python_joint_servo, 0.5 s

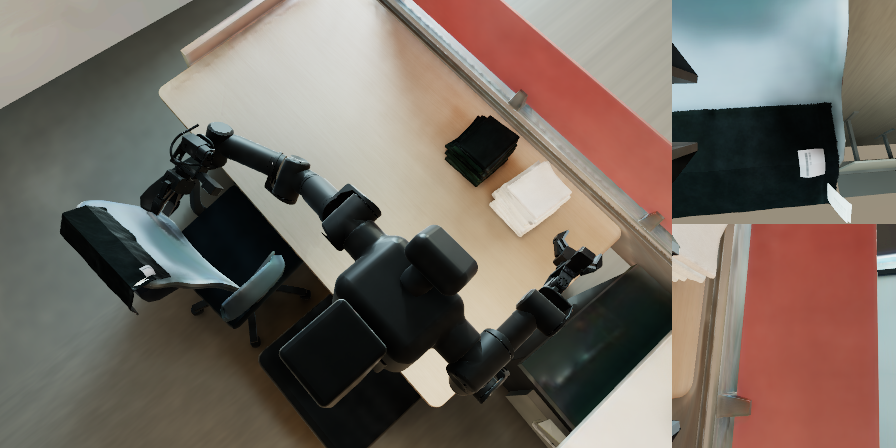R joints -4 -7 0 -116 -7 40 6, 570 -216 223, 95 15 -26, 16 -99 0, 107. L joints -16 50 119 -55 18 -71 62, -334 655 308, -89 -22 -39, -41 3 91, 44. Camera -305 -84 1805, 21 24 -95, 76 -65 0
right.servo_j([-0.063, -0.127, 0.002, -2.026, -0.127, 0.693, 0.097])
right.gripper.move(0.107)
left.servo_j([-0.278, 0.881, 2.086, -0.967, 0.311, -1.237, 1.090])
left.gripper.move(0.044)

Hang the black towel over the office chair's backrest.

left.servo_j([-0.309, 0.887, 2.081, -0.976, 0.297, -1.234, 1.087])
left.gripper.move(0.045)
